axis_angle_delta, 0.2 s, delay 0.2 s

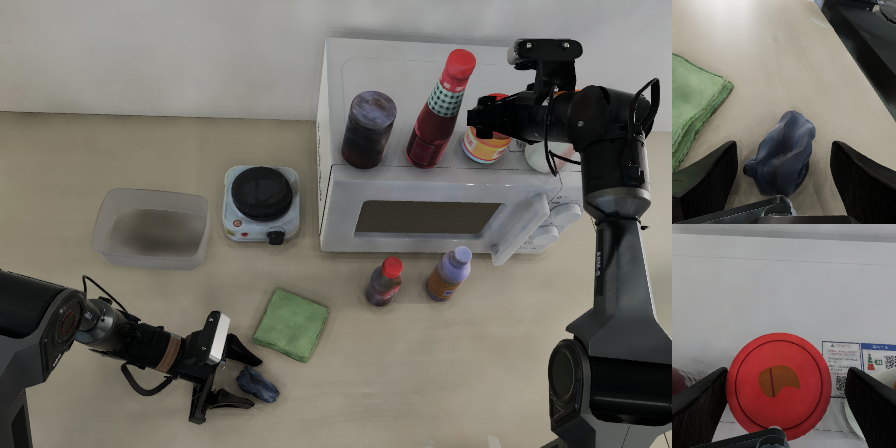R 470 -325 340, 65 4 -76, 5 -100 -1, 82. L 181 41 22, -23 -83 -50, -97 15 19, 63. Camera 0 -4 881, 48 -11 -87, -5 -99 10

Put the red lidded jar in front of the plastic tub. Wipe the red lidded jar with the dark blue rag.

right position: 0.3 0.5 0.3; rotation: -0.38 -0.71 0.59 1.2; gripper: 2.8
left position: 0.1 -0.1 0.1; rotation: 0.16 -0.99 -0.07 0.5; gripper: 3.8
